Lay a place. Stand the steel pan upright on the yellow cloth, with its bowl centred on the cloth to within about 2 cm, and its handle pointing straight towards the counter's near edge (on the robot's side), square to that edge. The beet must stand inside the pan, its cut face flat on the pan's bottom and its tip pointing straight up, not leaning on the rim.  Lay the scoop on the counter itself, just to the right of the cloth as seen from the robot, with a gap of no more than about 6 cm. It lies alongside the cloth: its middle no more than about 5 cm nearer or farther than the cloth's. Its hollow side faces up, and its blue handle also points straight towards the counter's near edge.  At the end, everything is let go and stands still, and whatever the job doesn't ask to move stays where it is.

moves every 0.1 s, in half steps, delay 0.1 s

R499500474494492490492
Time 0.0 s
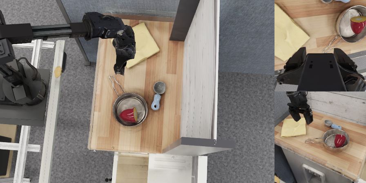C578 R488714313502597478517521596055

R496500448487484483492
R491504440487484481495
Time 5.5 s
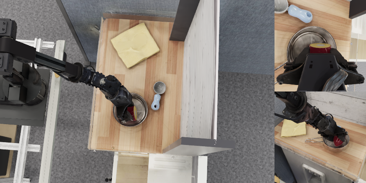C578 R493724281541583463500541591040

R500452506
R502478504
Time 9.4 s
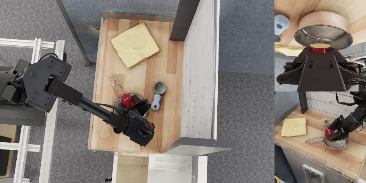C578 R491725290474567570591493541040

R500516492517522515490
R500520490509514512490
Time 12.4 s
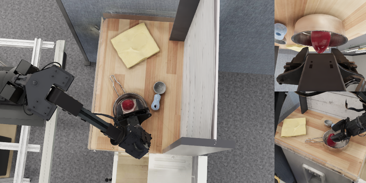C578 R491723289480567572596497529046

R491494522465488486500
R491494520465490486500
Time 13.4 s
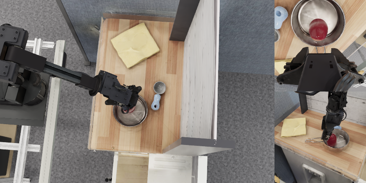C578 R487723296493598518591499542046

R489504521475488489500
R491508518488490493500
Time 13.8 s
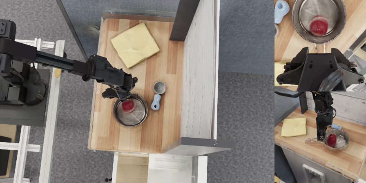C578 R485724298498600506589500545046

R493510514490494494500
R493508512494494496500
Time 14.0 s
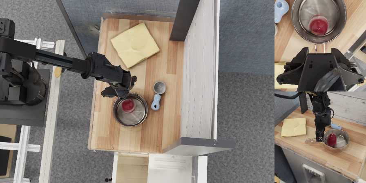C578 R485725299499600502589500546046

R496504508496494498500
R498500504
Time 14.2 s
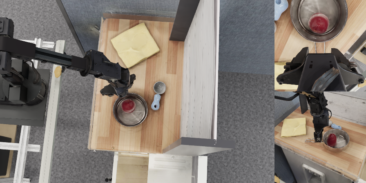C578 R485725300499600501589500546046

R498500504
R498500504
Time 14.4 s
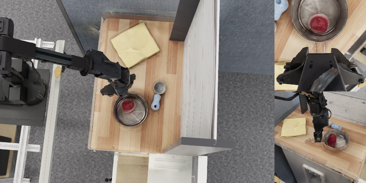C578 R485725300499600501589500546046

R498500504
hold
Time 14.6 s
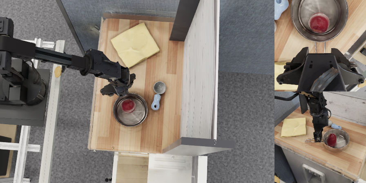C578 R485725300499600501588500547046

hold
hold
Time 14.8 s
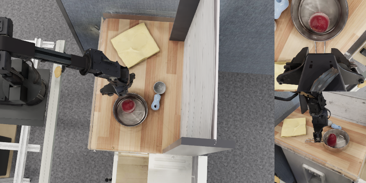C578 R485725300500600500588500547046

hold
R498512500500498500493
R496520500500498500493
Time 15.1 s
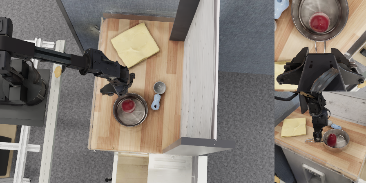C578 R485726300501600500588499548041

R494522500
R494520502
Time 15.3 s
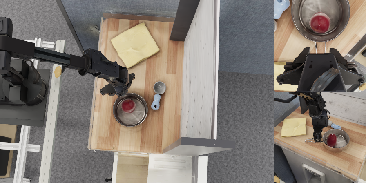C578 R485727300502600500588498548039

R494516502
R496514500
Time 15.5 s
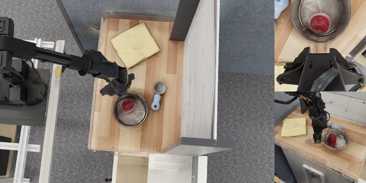C578 R484728300502600500588498548039

R498516500
R496520500
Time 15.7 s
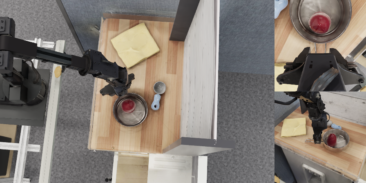C578 R485729300502600500588498548039

R496520500
R496514500
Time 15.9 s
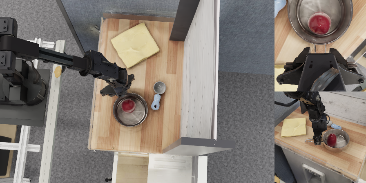C578 R484730300502600500588498548039

R496508500
R498506500
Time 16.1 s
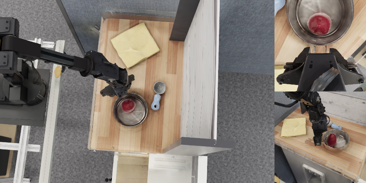C578 R484731300502600500588498548039

R498504500
R496506500
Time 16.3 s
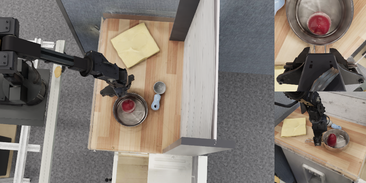C578 R484731300502600500588499548039

hold
hold
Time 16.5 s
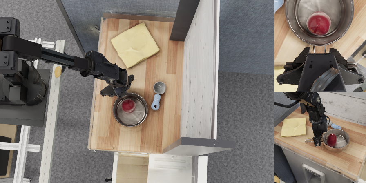C578 R484731300501600500588499548039

hold
hold
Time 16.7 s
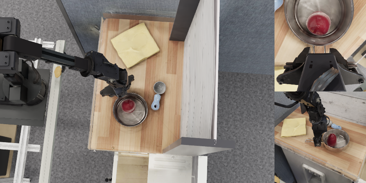C578 R484731300501600500588499548039

R500500500500498500470
R500500500500498500470
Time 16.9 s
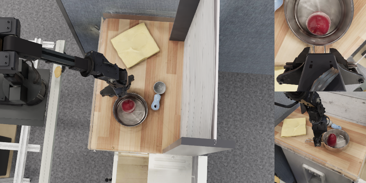C578 R484731300501600500588499548024

R500500500500500500483
R500498502500500500488
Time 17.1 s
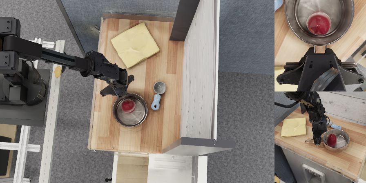C578 R484731300501600500588499548022

R504482504500500500488
R506464506500500500488
R504446500
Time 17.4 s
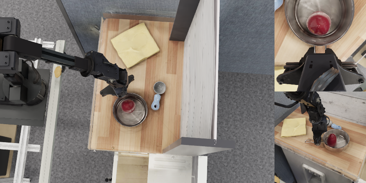C578 R483731300497600500587502548022

R510432492
R514452491500500494490
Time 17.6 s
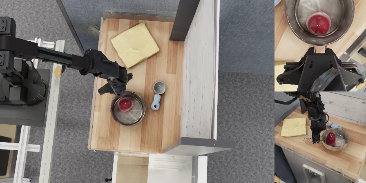C578 R483725301497600500587502549022

R510478496
R506490496
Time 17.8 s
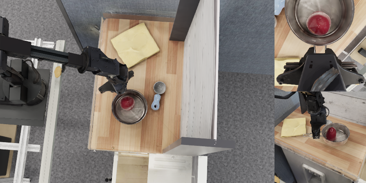C578 R484723301498600500587501549022

R504490496
R504490496
R504490496
R504490496
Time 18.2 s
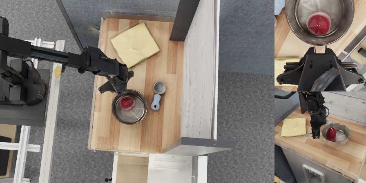C578 R484723301498600500587501549022

R504494496
hold
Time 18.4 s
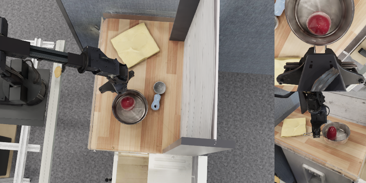C578 R484722300499600500587501549022

hold
hold
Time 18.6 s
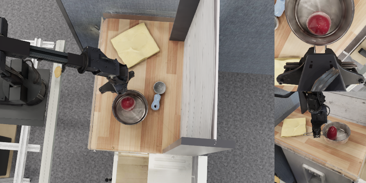C578 R484722300499600500587501549022

R491502522500486500490
R486502547500472498490
R483502557500466500490
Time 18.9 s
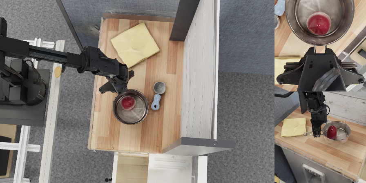C578 R484721303500600500584500555022

R481506561500460502490
R485506559502460500490
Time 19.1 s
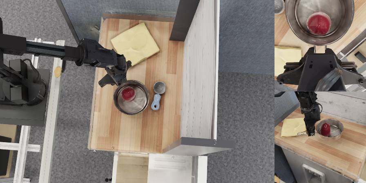C578 R483722308500600500576500565022

R483506559502462500490
R485506557500462500490
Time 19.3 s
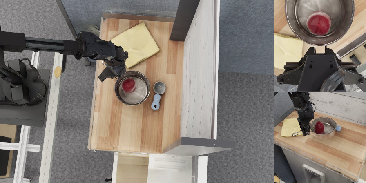C578 R481722313499600499566501575022

R487506555500462500490
R489508555502462500490
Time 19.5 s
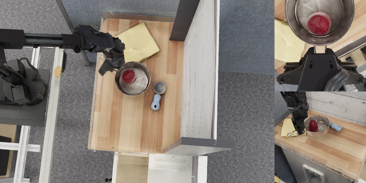C578 R480722318499600499556501583022

R490508553502462500490
R492508552502464500490
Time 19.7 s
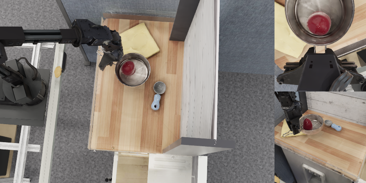C578 R479722322500600499544501590022

R495508556502462500490
R497512554500462500490
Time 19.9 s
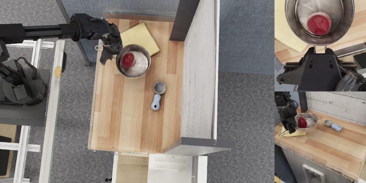C578 R479722326500600499532501595022

R498514548500466500490
R500512536502478500490
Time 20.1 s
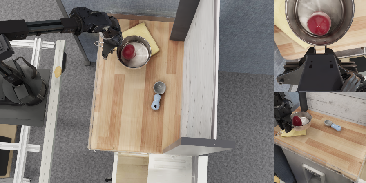C578 R479723330500600499520501598022

R499518522502488500490
R499524514502492500490
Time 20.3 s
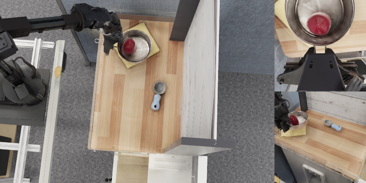C578 R479724332500600499515501599022

R497526512500492500490
R497524512500492500490
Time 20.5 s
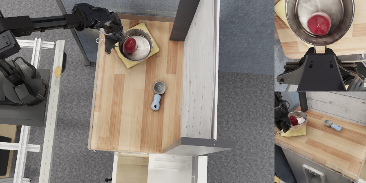C578 R480725333501600500513500599022

R494522510500494502490
R494522510500494502490
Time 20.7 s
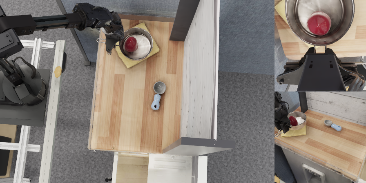C578 R480727333501600500511500599022

R494522508500494502490
R494520508
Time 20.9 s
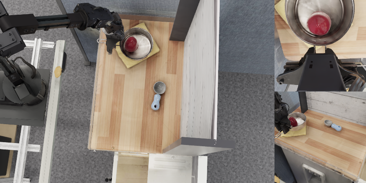C578 R480728334501600499509500600022

R494514506
R492510506
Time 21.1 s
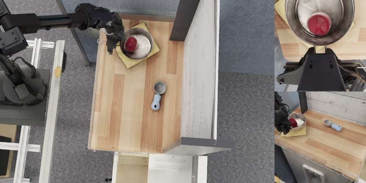C578 R480729334501600499509501600022

R494508506
R494508506
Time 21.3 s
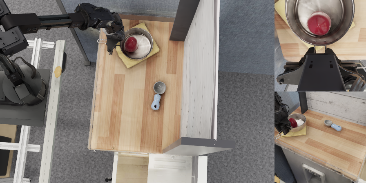C578 R480729334501600499509501600022

R494508506
R494508506
R496506502
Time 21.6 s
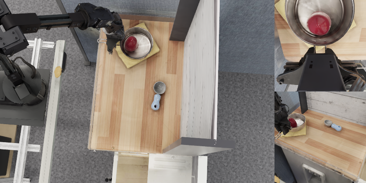C578 R480729335501600500509500600022

R498504500
R498502502
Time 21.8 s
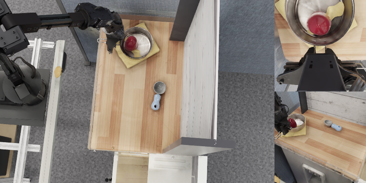C578 R480729335501600500509500600022

hold
hold
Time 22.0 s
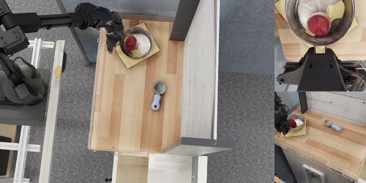C578 R480729335501600500509500600022

hold
R498500498500498500514
R498500500500498500513
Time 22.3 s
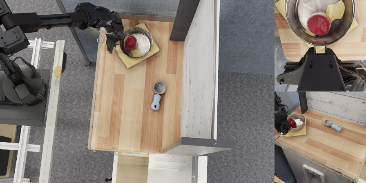C578 R480729335501600500508500600029

R500498500500500500509
hold
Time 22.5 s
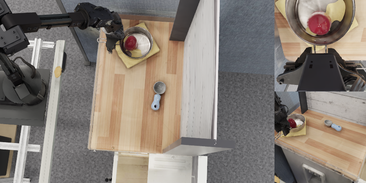C578 R480729335501600500508500600034

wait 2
R504480502
R506460504
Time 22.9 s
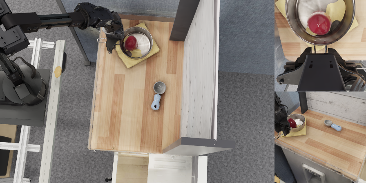C578 R479729335500600499508501600034

R514452491500488500500
R525446481502476496500
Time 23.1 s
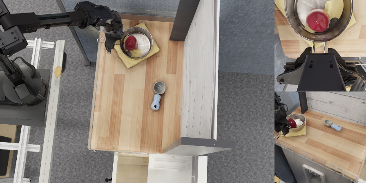C578 R479725335499600499502501600034

R530456467502470498500
R538462458502470498500
